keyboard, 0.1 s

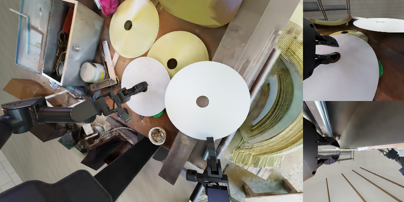R 15 601 -219, -16 -2 99, 0 -100 -2, 27. L -327 662 8, 59 69 41, -57 72 -40, 26. Camera 707, -39 91 -11, 92 40 0

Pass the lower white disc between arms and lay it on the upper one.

R> d2 s13 L> d3 f3 w2
